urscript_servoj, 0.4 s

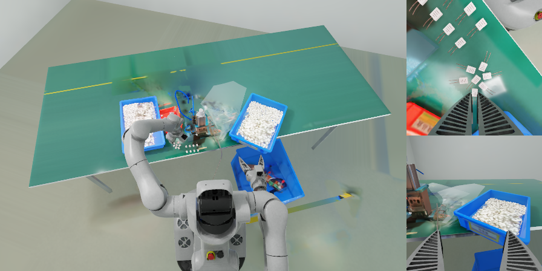R joints -129 2 8 -163 4 -16 6, 332 -256 172, 92 1 -38, 2 -100 2, 119. L joints -58 28 143 -91 -21 18 -48, 551 235 16, 11 17 -98, -83 56 0, 9. Camera -187 48 1417, 48 -2 -87, -5 -100 -1
servoj([-2.2473, 0.0413, 0.1416, -2.8439, 0.0705, -0.2853, 0.1107]) # right
rq_move(2) # right
servoj([-1.0135, 0.4883, 2.5034, -1.5951, -0.3701, 0.3186, -0.8455]) # left
rq_move(237) # left

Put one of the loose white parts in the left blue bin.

servoj([-1.0500, 0.4978, 2.5000, -1.6299, -0.3762, 0.3301, -0.8619]) # left
rq_move(245) # left
